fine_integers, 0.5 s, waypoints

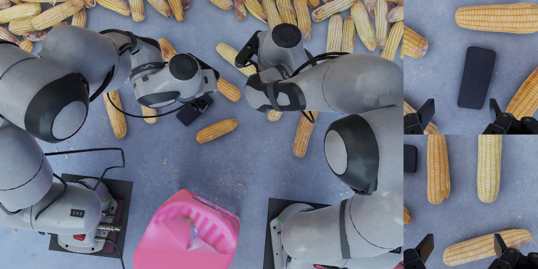R 444 -173 130, -1 0 -100, 85 -52 -1, 84. L 360 64 96, 0 1 -100, -47 -88 -1, 77. Camera 71 -16 1304, 15 2 -99, 11 -99 0
44434,-17257,12967,-27358,-15336,217,8392,36020,6448,9585,-30418,7624,-11,7710

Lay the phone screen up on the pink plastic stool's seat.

44301,-17470,13174,-27348,-15361,38,8401,34969,5413,8149,-29759,10072,-6,7774
